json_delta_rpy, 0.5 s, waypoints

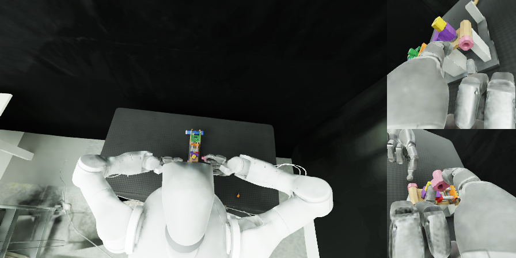R 356 -72 229, 23 97 -7, 29 0 96, 20, tips -40 -83 194, -38 -109 194, -21 -77 97, -3 -80 91, 17 -87 79. L 356 70 107, 3 -100 -3, -4 3 -100, 33, tips -46 79 195, -43 120 195, -20 80 100, 0 82 92, 19 85 84. Camera 52 -12 1242, 43 2 -90, 10 -99 2

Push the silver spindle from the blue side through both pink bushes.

{"right": {"position": {"x": -0.1, "y": 1.4, "z": -102.9}, "rotation": {"roll": -0.1, "pitch": 0.4, "yaw": -0.5}, "grip": 0.00, "thumb": {"thumb_x": 0.0, "thumb_y": 0.1, "thumb_z": 0.0}, "middle": {"middle_x": -0.1, "middle_y": -0.1, "middle_z": -0.2}}, "left": {"position": {"x": 0.2, "y": -0.1, "z": 0.1}, "rotation": {"roll": 0.0, "pitch": 0.1, "yaw": 0.0}, "grip": 0.36, "thumb": {"thumb_x": 0.0, "thumb_y": 0.5, "thumb_z": -0.2}, "index": {"index_x": 0.3, "index_y": -0.8, "index_z": -0.3}, "ring": {"ring_x": 0.0, "ring_y": -0.1, "ring_z": 0.1}, "little": {"little_x": -0.1, "little_y": 0.1, "little_z": -0.1}}}
